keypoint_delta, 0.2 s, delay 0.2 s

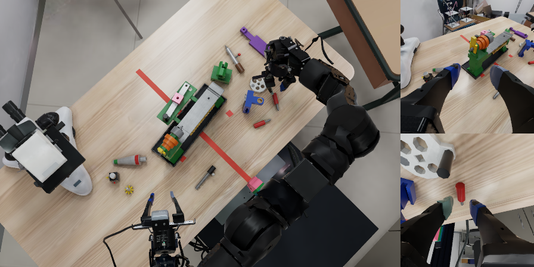R 252 1360 468, 7 94 -33, 98 0 21, 25. L -104 1181 110, -8 24 97, 100 0 9, 44. Camera 1402, 0 97 23, 100 0 0

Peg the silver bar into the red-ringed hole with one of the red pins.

R501518491503498497495499495 L500500500504500500495500499
